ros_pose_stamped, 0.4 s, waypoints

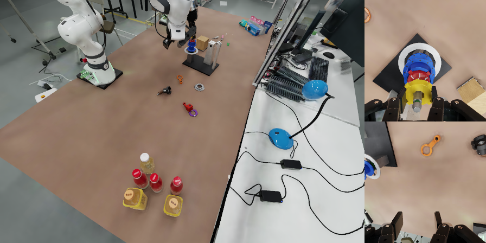R 406 -316 291, -39 38 -84, -18 -92 -34, 54. L 434 -18 223, 15 16 -97, -62 78 3, 40. Camera 834 -1081 767, -20 53 -83, 89 44 6
right_pose: {position: {x: 0.4060, y: -0.3164, z: 0.2910}, orientation: {x: -0.958, y: 0.052, z: 0.211, w: 0.187}}
right_gripper: {position: 0.0543}
left_pose: {position: {x: 0.4342, y: -0.0175, z: 0.2226}, orientation: {x: -0.327, y: 0.938, z: 0.050, w: 0.100}}
left_gripper: {position: 0.0400}

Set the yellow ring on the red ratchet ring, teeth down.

right_pose: {position: {x: 0.4060, y: -0.3164, z: 0.2910}, orientation: {x: -0.958, y: 0.052, z: 0.211, w: 0.186}}
right_gripper: {position: 0.0544}
left_pose: {position: {x: 0.4359, y: -0.0192, z: 0.2090}, orientation: {x: -0.331, y: 0.936, z: 0.049, w: 0.106}}
left_gripper: {position: 0.0000}
